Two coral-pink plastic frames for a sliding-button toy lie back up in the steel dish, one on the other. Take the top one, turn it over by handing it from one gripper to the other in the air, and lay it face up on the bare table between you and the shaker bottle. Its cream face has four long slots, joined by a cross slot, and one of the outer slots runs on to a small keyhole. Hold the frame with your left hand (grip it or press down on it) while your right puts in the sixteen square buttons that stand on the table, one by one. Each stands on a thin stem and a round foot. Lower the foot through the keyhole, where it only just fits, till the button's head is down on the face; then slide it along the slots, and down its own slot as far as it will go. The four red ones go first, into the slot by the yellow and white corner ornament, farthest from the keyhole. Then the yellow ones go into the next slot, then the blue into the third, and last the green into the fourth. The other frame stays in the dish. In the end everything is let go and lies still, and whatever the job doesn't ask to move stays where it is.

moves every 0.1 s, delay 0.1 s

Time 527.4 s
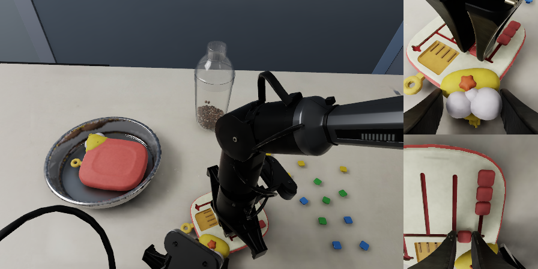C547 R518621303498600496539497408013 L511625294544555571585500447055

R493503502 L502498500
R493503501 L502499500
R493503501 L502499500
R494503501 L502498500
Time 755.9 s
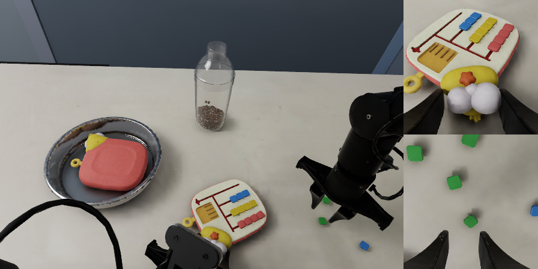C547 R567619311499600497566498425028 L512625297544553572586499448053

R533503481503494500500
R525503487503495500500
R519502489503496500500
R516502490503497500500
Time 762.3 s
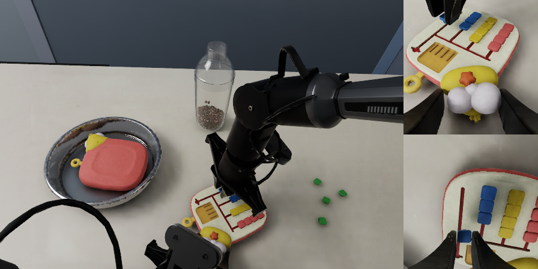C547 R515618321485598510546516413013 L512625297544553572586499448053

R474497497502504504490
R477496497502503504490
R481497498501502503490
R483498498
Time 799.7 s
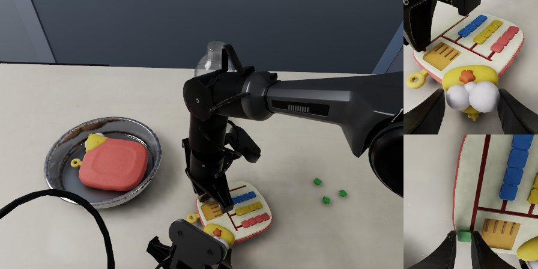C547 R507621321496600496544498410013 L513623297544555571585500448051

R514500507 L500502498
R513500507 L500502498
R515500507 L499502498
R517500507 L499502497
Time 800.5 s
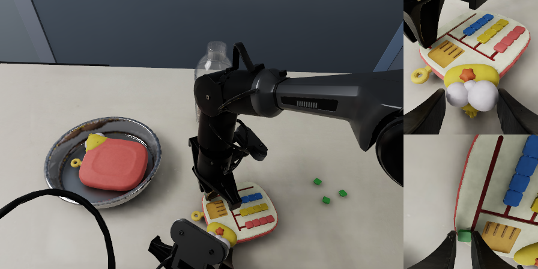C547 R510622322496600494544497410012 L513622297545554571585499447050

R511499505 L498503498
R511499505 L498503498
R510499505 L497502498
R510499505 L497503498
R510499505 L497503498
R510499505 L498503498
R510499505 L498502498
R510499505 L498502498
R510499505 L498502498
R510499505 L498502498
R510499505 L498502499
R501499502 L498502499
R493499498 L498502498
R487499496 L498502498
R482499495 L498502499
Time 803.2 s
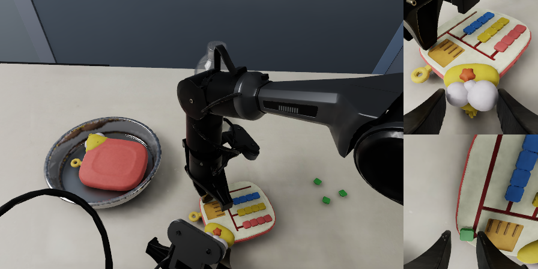C547 R507622321502600496543495410023 L512623297543555571586499449050

R486498494500500503500
R492495497
R497492500
R500489502
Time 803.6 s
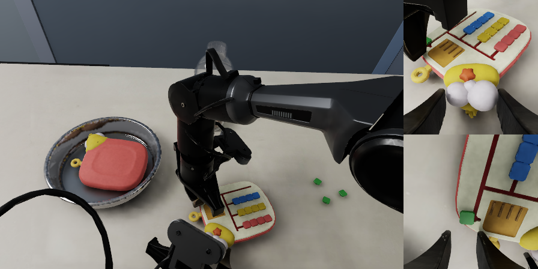C547 R503622319499600495544496410023 L512623297543555571586499449050

R501487503
R502488502
R503490501
R503490501
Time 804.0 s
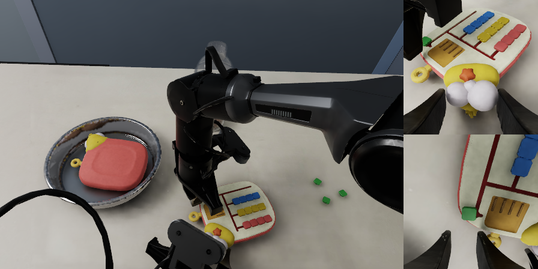C547 R502621319499600495543496410023 L512623297543555571586499448050

R503490501
R502491502
R501493502
R502496502
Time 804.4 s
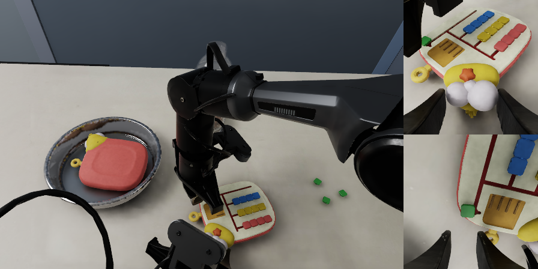C547 R502619319498600496543497410023 L512623297544555571586499448050

R503499500
R502500500
R502500499
R502500499
R502500499
R502500499
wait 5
L500500500500500500505
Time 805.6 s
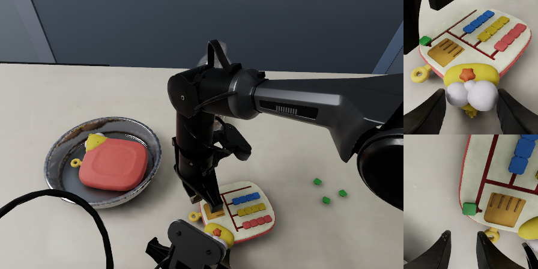C547 R502619320498600496543498410023 L512623297544555571586499448050

hold
hold
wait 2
L500500500499500500508
hold
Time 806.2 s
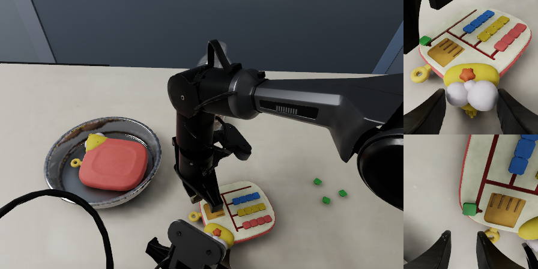C547 R502619320498600496543498410023 L512623297543555571586499448050

hold
L501495503
L502495502
L501496502502500499514
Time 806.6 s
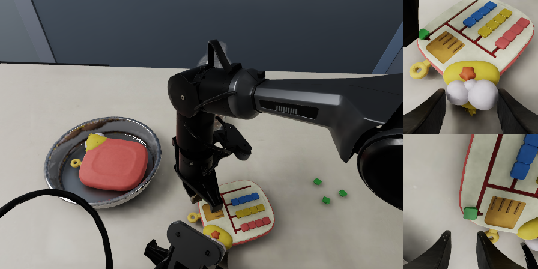C547 R502619320498600496543498410023 L511624296543557570586499448050

L501496502
L502496502502500499496
L503495502502500499490
L503495502502500499494
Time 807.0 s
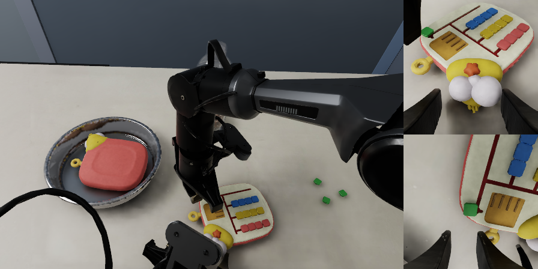C547 R502619320498600496543498410023 L511625296542558570586499449053

L504495502
L503496501
L503496501
L502497500501500500515
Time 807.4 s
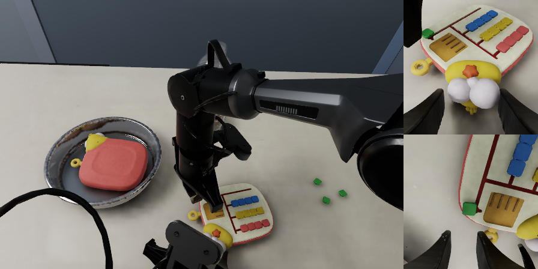C547 R502619320498600496543498410023 L511624297542557571586499449053

L502499500500501500515
L502499500500501500509
hold
hold
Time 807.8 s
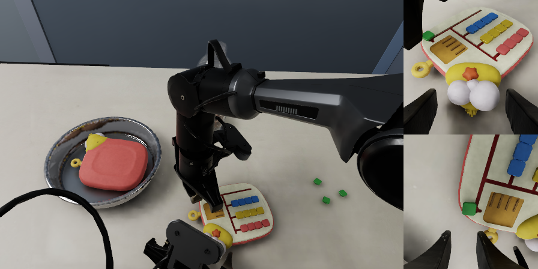C547 R502619320498600496543498410023 L511624297542556571586500449067

hold
hold
hold
hold
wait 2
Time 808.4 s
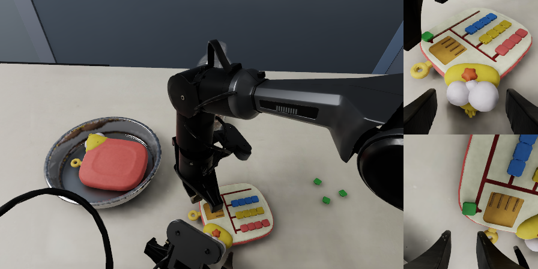C547 R502619320498600496543498410023 L511624297543556571586499449068

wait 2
L501502501501505499500
L502503503501511498500
L503504505502514498500
L502505506503516498500
L501504504502511498500
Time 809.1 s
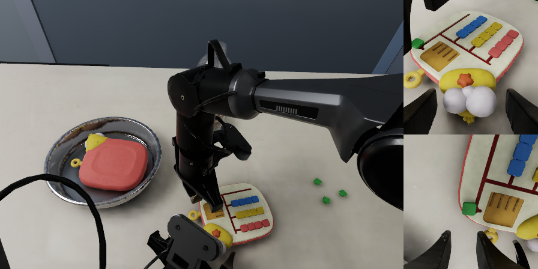C547 R502619320498600496543498410023 L513624299553554565578499437068

L499504502501506499500
L497503500500501500495
L495503500500500500495
L495504500500499501460
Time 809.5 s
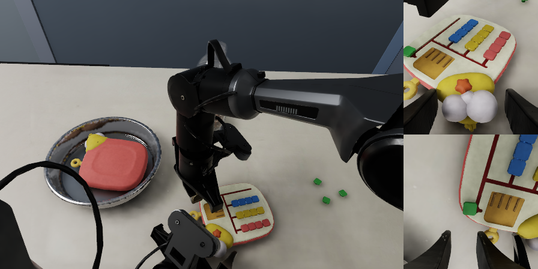C547 R502619320498600496543498410023 L514624299558553562574498433064

L495503500500499501460
L496503500500499501460
L497503500500500501460
L497503500500500501460
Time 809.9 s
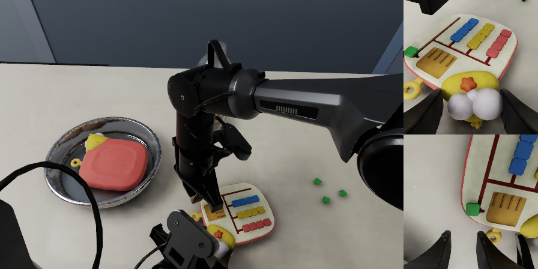C547 R502619320498600496543498410023 L514624299558553562574498433055

L498502499
L498502499
L498502499
L498502499
L498502499
L499502499
hold
R501499499 L499501499500498500490
R501498499500500500500 L498501498500497500490
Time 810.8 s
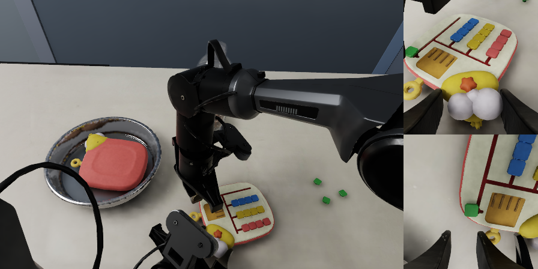C547 R502619320498600496543498410023 L513624299558552563574498433055

R501497498 L497501497500494500490
R501497497 L497501496500493500490
R501498496 L498501495500493501490
R502499495499499499500 L499501495500493501490
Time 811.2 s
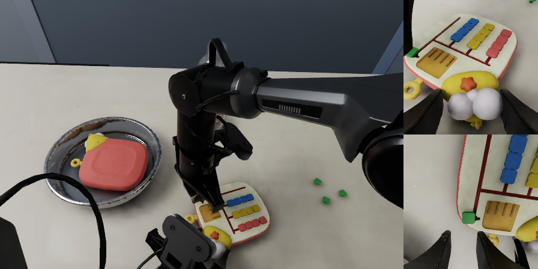C547 R503618319498600496543498410023 L512624298553552567579498439055

R501499495 L500501495499493501490
R500499495 L500501495499493500490
R500499495499500500506 L501501495499495500490
R500499494499500500506 L501501495499496500490
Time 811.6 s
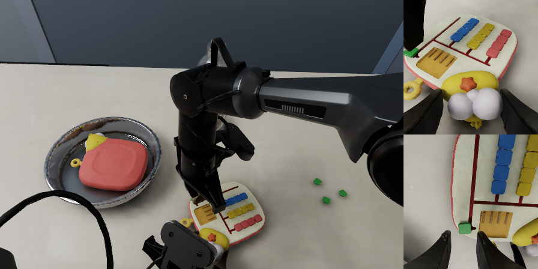C547 R503618319498600496543497410026 L511624297547552571584498445055

R500502495 L502501496
R499505496 L503501497
R498505497 L504501497
R496503499 L504501498
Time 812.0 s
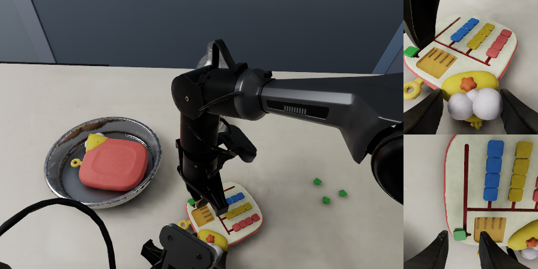C547 R505618317499600495543496410029 L510624297546552572585498447055

R495502500 L504501498
R495502500 L504501498
R495502500 L503501498
R495502500 L502501498
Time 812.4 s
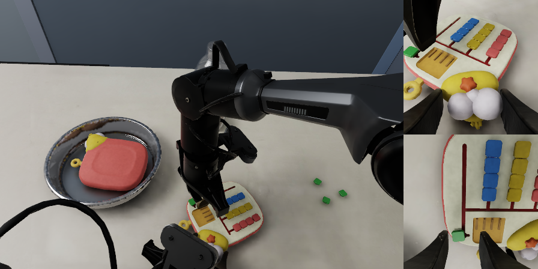C547 R505618317499600495543496410029 L511624297545552572585498448055

R495501501 L501501498
R495501501 L501501498
R496501502 L501501498
R496501502
R496501503
R497501503
R497501503
R494503504502500501500
R492504504503499501500
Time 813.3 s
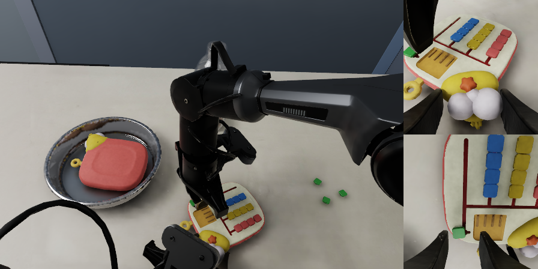C547 R504618316499600495544495410029 L511624296546552572585498447055

R491505505503499501500
R491506506503499502500
R492508508504500502500
R493508509504500502500
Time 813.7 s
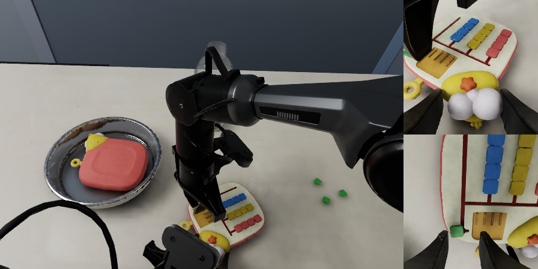C547 R503620315500600494545494411029 L511624296546552572585498447055

R492506509504500503500
R492505510505501503500
R492503511505501503500
R492503511505501503500
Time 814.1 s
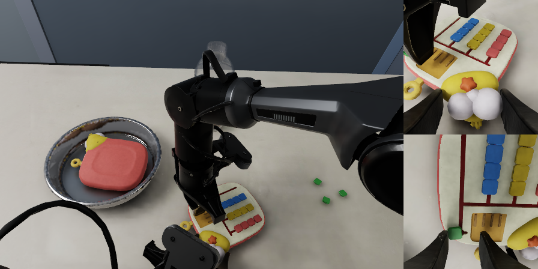C547 R503621315501600493545493411029 L511624296546552572585498447055

R492503511505500503500
R493503511505500503500
R493503511505500503500
R492503511505501504500
R492502511505501504500
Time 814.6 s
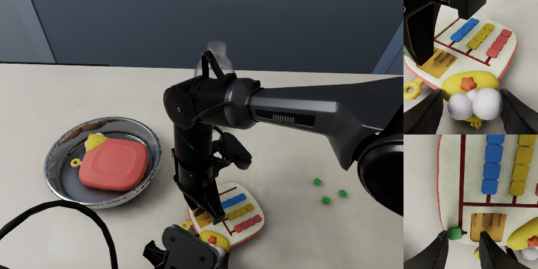C547 R503621315501600493545493411029 L511624296546552572585498447055

R493502510504501503500
R495502508503500503500
R496502506502500502500
R497500503
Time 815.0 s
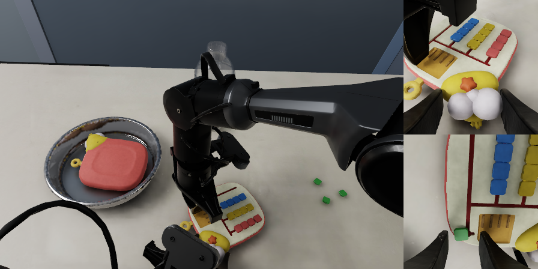C547 R502622317499600496545497411029 L511624296546552572585498447055

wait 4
R501499501
R502498502501500501500
R501498502
R501499502
R502499501
R502498501
R502499501
R502499501
R502499501
R502499501
R502499500
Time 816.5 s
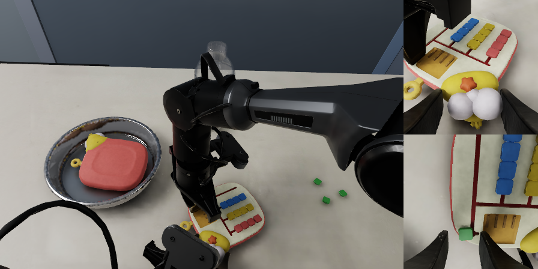C547 R502622317498600497545498411029 L511624296546552572585498447055

R502499500
hold
R501496500
R501493500
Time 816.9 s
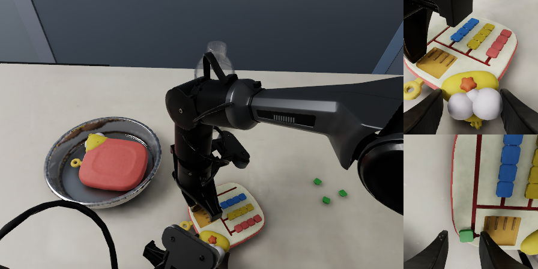C547 R502622318498600498545499411029 L511624296546552572585498447055

R500496500
R499499500
R499500500
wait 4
R499500499500500500471
